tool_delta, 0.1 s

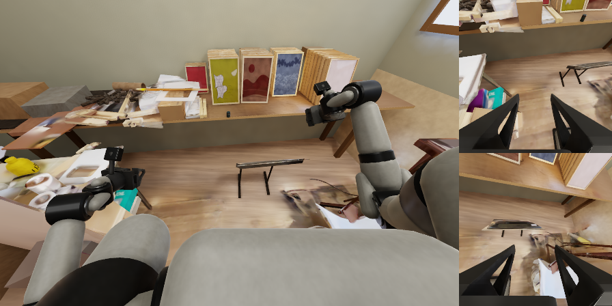R 363 330 525, 18 71 68, 96 -27 2, 71. L -362 457 345, 4 56 83, 100 0 -5, 56. Base. Camera 547, 0 71 70, 100 0 0

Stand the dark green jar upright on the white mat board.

R499501500499500500501 L499500501500500500501 B500500500
